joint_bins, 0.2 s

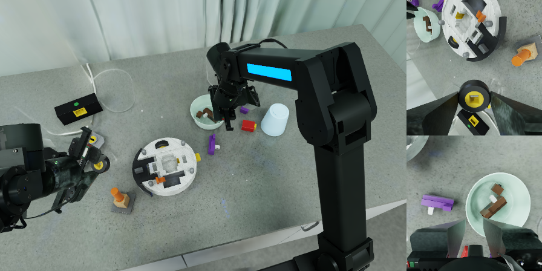R joints 10 127 93 -43 -5 109, 452 -148 89, 17 13 -98, 98 -13 15, 25. L joints -6 74 45 -26 20 -55, 314 164 201, 46 -39 -80, -53 60 -60, 40. Camera 28 15 713, 50 -15 -85, -26 -96 1

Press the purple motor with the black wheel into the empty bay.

132 130 132 117 133 73 81 128 128 128 128 128 128 0
